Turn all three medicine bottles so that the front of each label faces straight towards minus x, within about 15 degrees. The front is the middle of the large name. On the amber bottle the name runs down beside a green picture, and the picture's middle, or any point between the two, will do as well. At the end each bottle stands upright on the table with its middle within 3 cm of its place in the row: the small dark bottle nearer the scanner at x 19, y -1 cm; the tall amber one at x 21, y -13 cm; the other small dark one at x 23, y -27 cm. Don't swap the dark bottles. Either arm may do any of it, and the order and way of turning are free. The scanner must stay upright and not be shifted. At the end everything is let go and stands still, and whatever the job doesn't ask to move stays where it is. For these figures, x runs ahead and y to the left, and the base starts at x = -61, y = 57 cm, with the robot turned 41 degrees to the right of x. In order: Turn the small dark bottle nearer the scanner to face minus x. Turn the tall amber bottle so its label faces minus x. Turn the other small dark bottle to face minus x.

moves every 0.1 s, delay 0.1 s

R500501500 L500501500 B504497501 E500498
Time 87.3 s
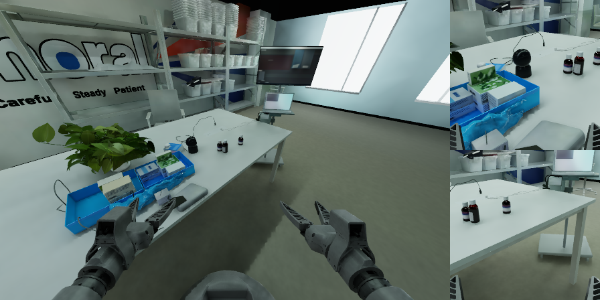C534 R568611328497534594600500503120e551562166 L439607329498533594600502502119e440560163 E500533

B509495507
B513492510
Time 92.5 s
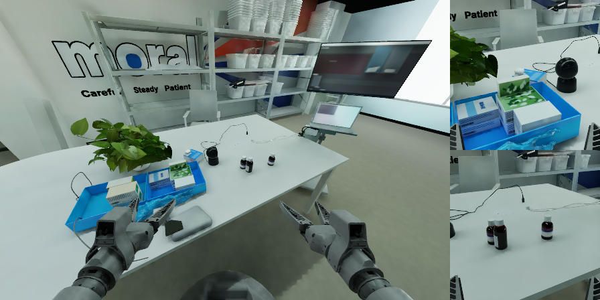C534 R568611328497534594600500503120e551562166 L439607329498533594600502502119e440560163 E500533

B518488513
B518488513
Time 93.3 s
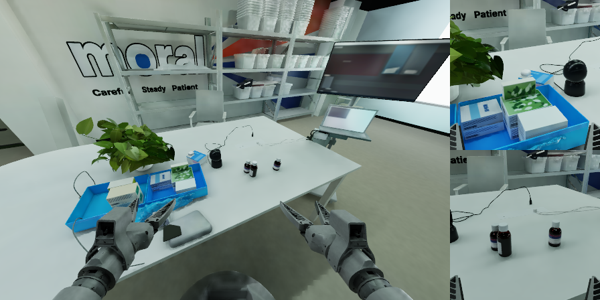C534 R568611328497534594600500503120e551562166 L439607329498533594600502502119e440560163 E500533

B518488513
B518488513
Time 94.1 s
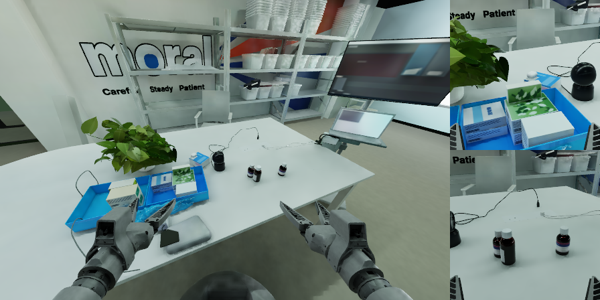C534 R568611328497534594600500503120e551562166 L439607329498533594600502502119e440560163 E500533

B518488513
B518487513
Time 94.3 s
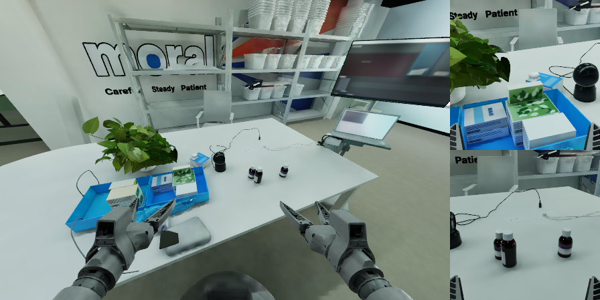C534 R568611328497534594600500503120e551562166 L439607329498533594600502502119e440560163 E500533

B518487513
B518487513
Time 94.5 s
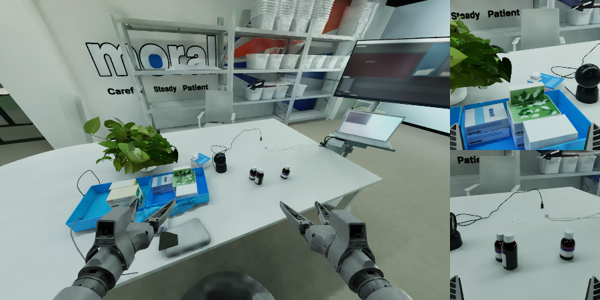C534 R568611328497534594600500503120e551562166 L439607329498533594600502502119e440560163 E500533

B518488513
B518488513
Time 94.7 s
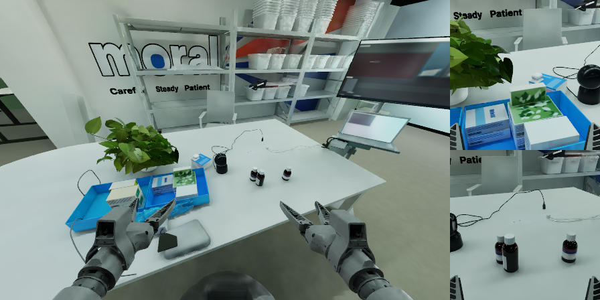C534 R568611328497534594600500503120e551562166 L439607329498533594600502502119e440560163 E500533

B518488513
B518488513
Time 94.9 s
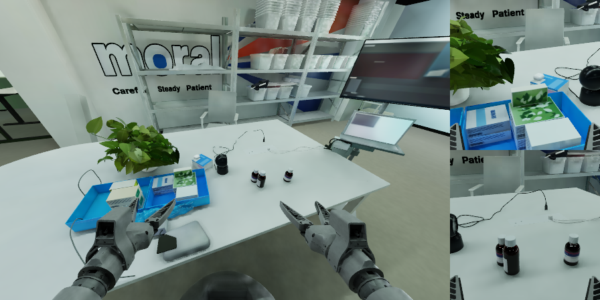C534 R568611328497534594600500503120e551562166 L439607329498533594600502502119e440560163 E500533

B518487513
B518487512
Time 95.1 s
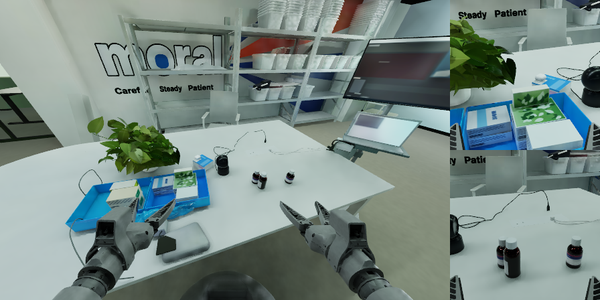C534 R568611328497534594600500503120e551562166 L439607329498533594600502502119e440560163 E500533

B518487512
B518487513
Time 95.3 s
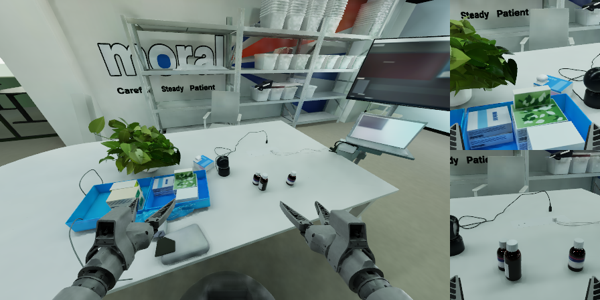C534 R568611328497534594600500503120e551562166 L439607329498533594600502502119e440560163 E500533

B518488513
B518488513
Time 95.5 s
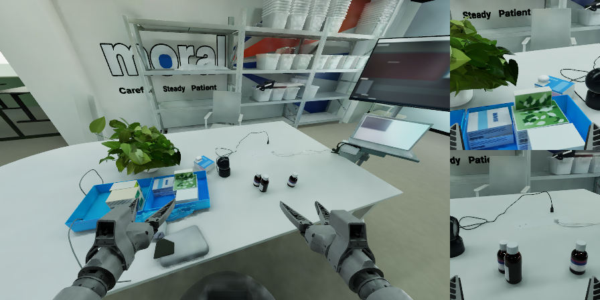C534 R568611328497534594600500503120e551562166 L439607329498533594600502502119e440560163 E500533

B518488513
B518488513
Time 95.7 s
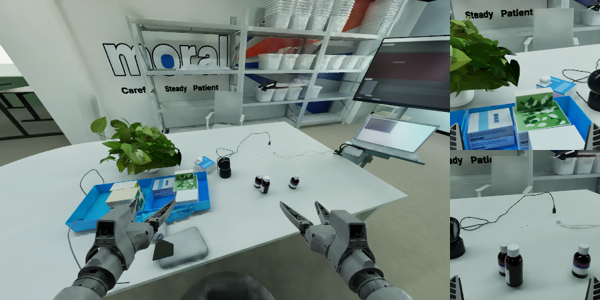C534 R568611328497534594600500503120e551562166 L439607329498533594600502502119e440560163 E500533

B518488513
B518488513
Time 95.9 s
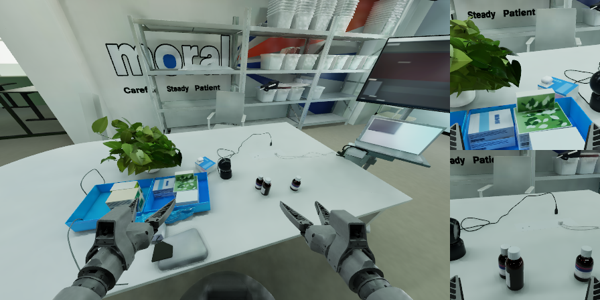C534 R568611328497534594600500503120e551562166 L439607329498533594600502502119e440560163 E500533

B518488513
B518488513
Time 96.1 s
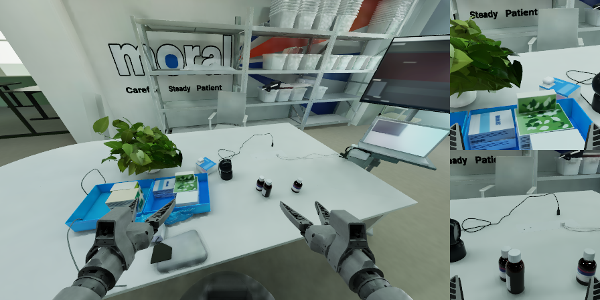C534 R568611328497534594600500503120e551562166 L439607329498533594600502502119e440560163 E500533

B518488513
B518489513
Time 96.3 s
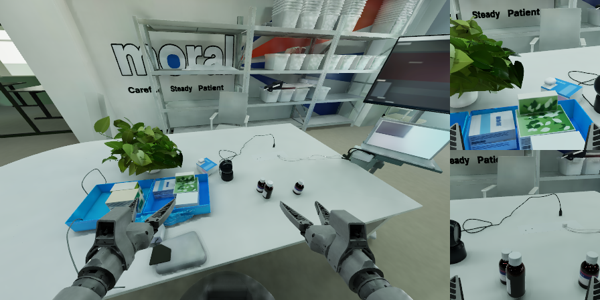C534 R568611328497534594600500503120e551562166 L439607329498533594600502502119e440560163 E500533

B518489513
B518489513
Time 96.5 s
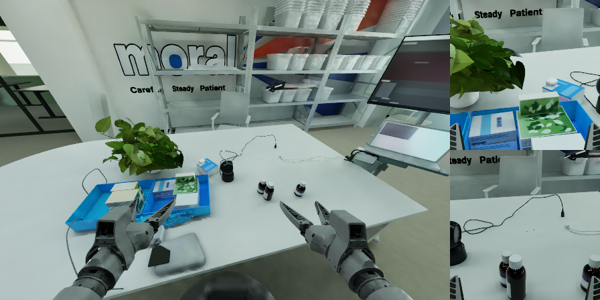C534 R568611328497534594600500503120e551562166 L439607329498533594600502502119e440560163 E500533

B519489513
B519490513
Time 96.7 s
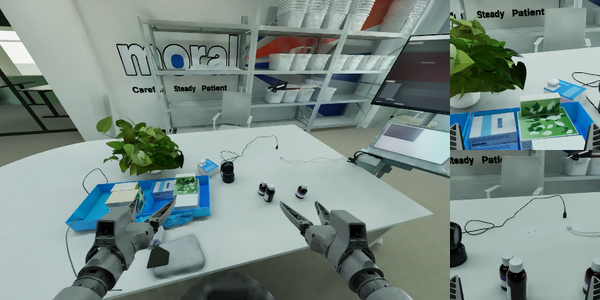C534 R568611328497534594600500503120e551562166 L439607329498533594600502502119e440560163 E500533

B519490513
B520490513
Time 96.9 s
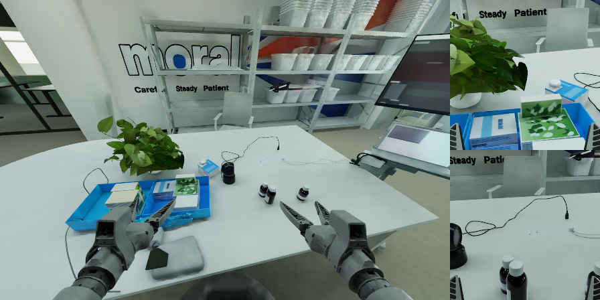C534 R568611328497534594600500503120e551562166 L439607329498533594600502502119e440560163 E500533

B520490513
B520490513
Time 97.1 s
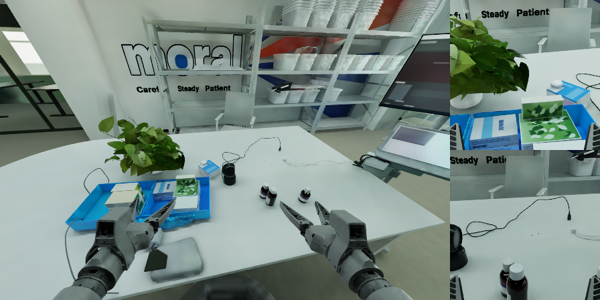C534 R568611328497534594600500503120e551562166 L439607329498533594600502502119e440560163 E500533

B520490513
B520491513
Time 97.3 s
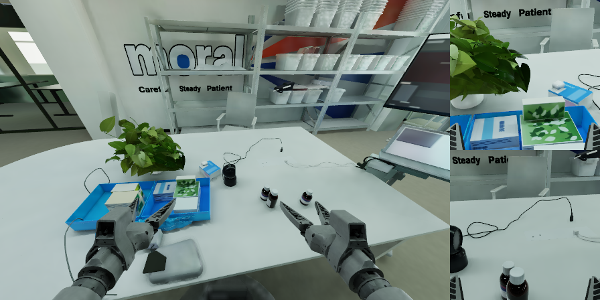C534 R568611328497534594600500503120e551562166 L439607329498533594600502502119e440560163 E500533

B520491513
B520491512
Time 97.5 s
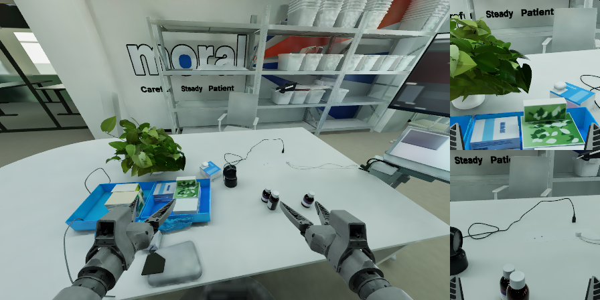C534 R568611328497534594600500503120e551562166 L439607329498533594600502502119e440560163 E500533

B520491512
B520490513
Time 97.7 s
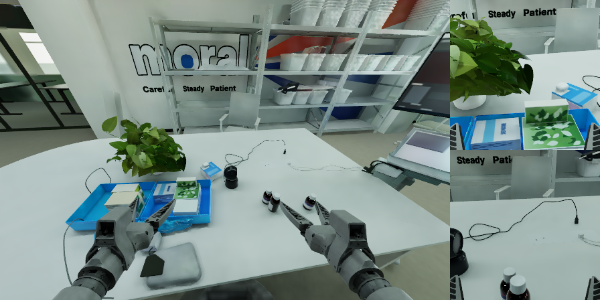C534 R568611328497534594600500503120e551562166 L439607329498533594600502502119e440560163 E500533

B519490513
B519490513
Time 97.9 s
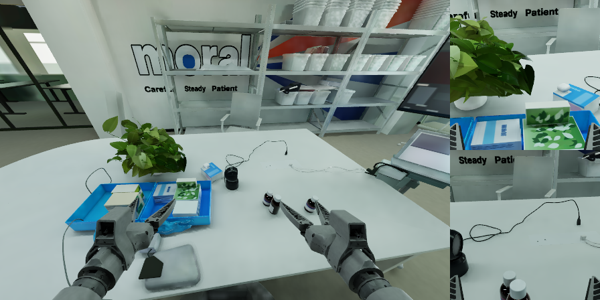C534 R568611328497534594600500503120e551562166 L439607329498533594600502502119e440560163 E500533

B519490513
B520491513
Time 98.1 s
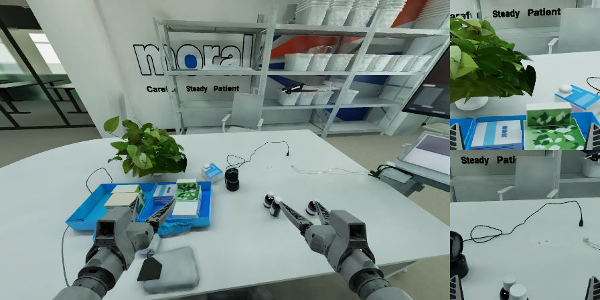C534 R568611328497534594600500503120e551562166 L439607329498533594600502502119e440560163 E500533

B516493509
B511495505
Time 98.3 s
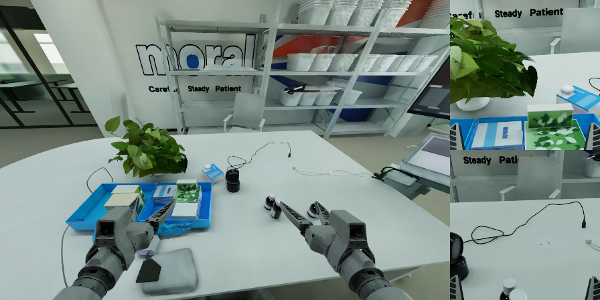C534 R568611328497534594600500503120e551562166 L439607329498533594600502502119e440560163 E500533

B507498503
hold
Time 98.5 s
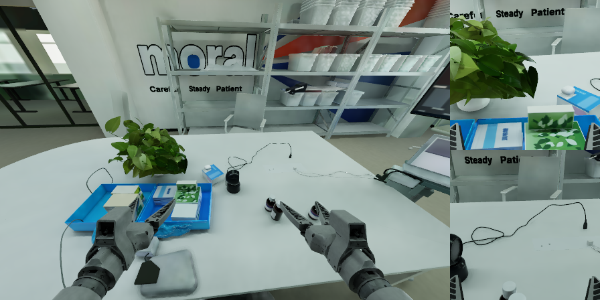C534 R568611328497534594600500503120e551562166 L439607329498533594600502502119e440560163 E500533

hold
hold
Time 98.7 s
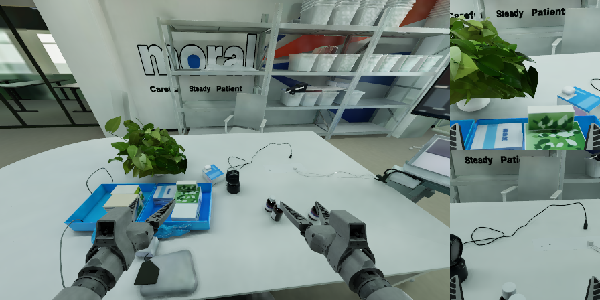C534 R568611328497534594600500503120e551562166 L439607329498533594600502502119e440560163 E500533

hold
R496507509497493499460
R492513517495485499460
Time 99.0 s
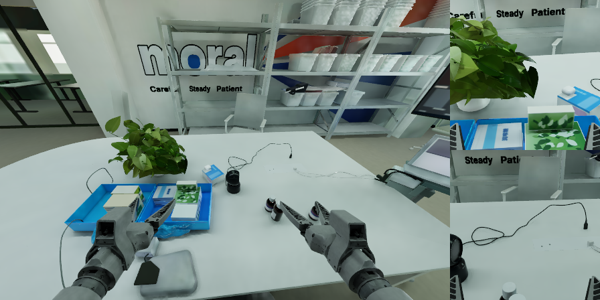C534 R567613328494537593600500507099e554566168 L439607329498533594600502502119e440560163 E500533

R485519537490470497462
R481527551486458494486
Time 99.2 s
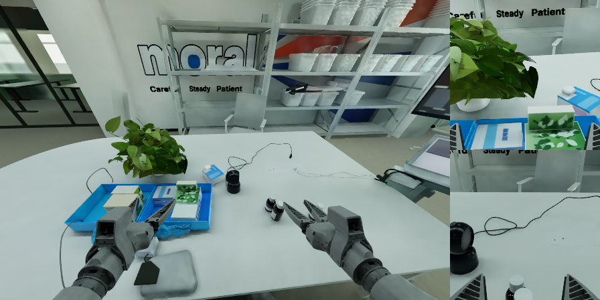C534 R566616331483541590598500519071e562575174 L439607329498533594600502502119e440560163 E500533

R483522554484457490494e635562638
R497506542489472489500e597523608
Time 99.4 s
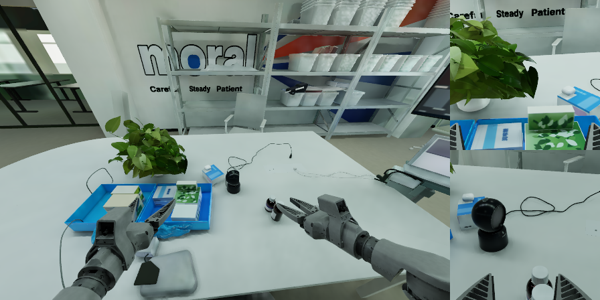C534 R560624338460551576589502546059e582590192 L439607329498533594600502502119e440560163 E500533

R502506541486472485500e592485620
R498511536481472480500
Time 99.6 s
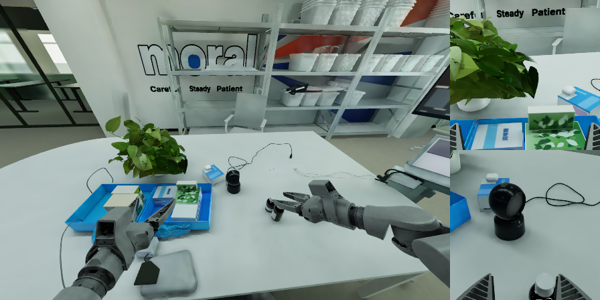C534 R558626345450561562578501563060e601593215 L439607329498533594600502502119e440560163 E500533

R506509536480474473500e570432642
R516498533485482472500e542430621
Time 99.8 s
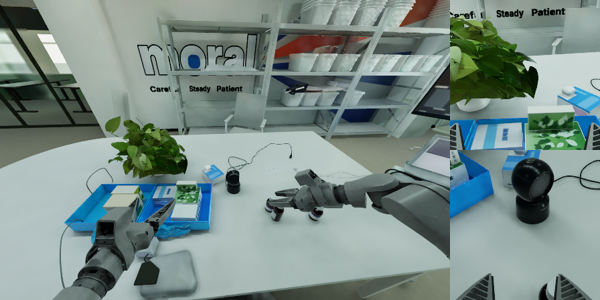C534 R553633349448577537561503579060e616585242 L439607329498533594600502502119e440560163 E500533

R522492530487488473500e519437606
R523488526489492475500e503446593
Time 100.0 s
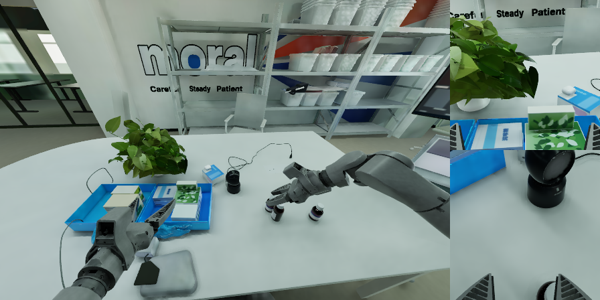C534 R553636350455586525553504585060e620577259 L439607329498533594600502502119e440560163 E500533

R523484526490494475500e497443587
R520481524492496477500e498427579
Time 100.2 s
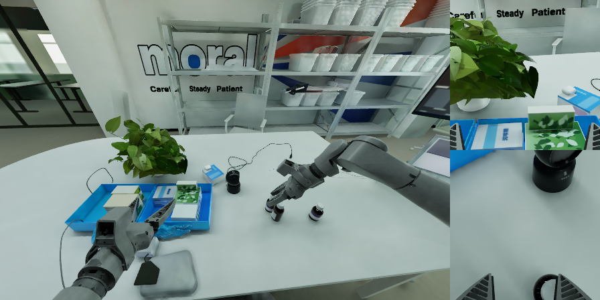C534 R554637351464592516549504587060e620571271 L439607329498533594600502502119e440560163 E500533

R519479524493498479500e496416573
R522478523493499477500e488403574
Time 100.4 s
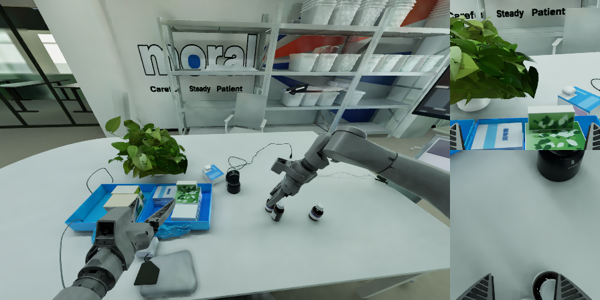C534 R553638351469594511547505588060e620565278 L439607329498533594600502502119e440560163 E500533

R523477522493499474500e475391576
R525476520493500474500e468399569
